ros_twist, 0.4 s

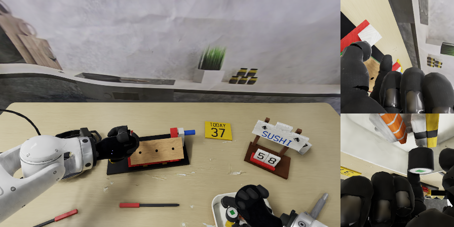R 309 -176 59, -11 41 -91, -97 -26 0, 37, tips -46 -139 187, -27 -183 188, -26 -129 97, -21 -133 86, 2 -125 79. L 522 132 133, 72 6 -69, 23 -96 16, 25, tips -34 132 200, -14 160 194, -20 121 110, -9 124 99, -1 121 84. Camera 163 -12 615, 70 1 -72, 0 -100 -1

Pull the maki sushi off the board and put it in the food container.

right_twist: {linear: {x: 0.000, y: 0.000, z: 0.000}, angular: {x: 0.00, y: 0.00, z: 0.00}}
right_gripper: {position: 0.040}
right_thumb: {thumb_x: 0.000, thumb_y: 0.000, thumb_z: 0.000}
right_index: {index_x: 0.000, index_y: 0.000, index_z: 0.000}
right_middle: {middle_x: 0.000, middle_y: 0.000, middle_z: 0.000}
right_ring: {ring_x: 0.000, ring_y: 0.000, ring_z: 0.000}
right_little: {little_x: 0.000, little_y: 0.000, little_z: 0.000}
left_twist: {linear: {x: 0.005, y: 0.010, z: 0.008}, angular: {x: 0.42, y: -0.23, z: -0.21}}
left_gripper: {position: 0.032}
left_thumb: {thumb_x: -0.004, thumb_y: -0.003, thumb_z: 0.001}
left_index: {index_x: -0.004, index_y: 0.007, index_z: 0.004}
left_middle: {middle_x: 0.000, middle_y: 0.000, middle_z: 0.000}
left_ring: {ring_x: 0.000, ring_y: 0.000, ring_z: 0.000}
left_little: {little_x: 0.000, little_y: 0.000, little_z: 0.000}
